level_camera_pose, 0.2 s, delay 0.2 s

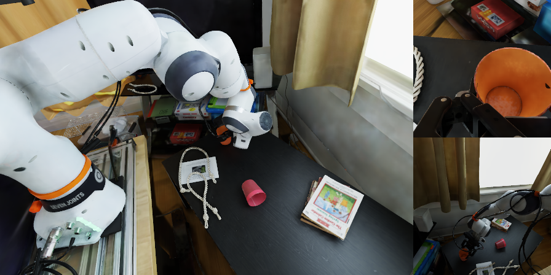R -40 715 764, -49 64 58, 77 2 64, 73. Camera 771, -12 68 72, 98 18 0
R490679441451564558577502564073

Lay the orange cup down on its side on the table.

R491679442453565560579500561033
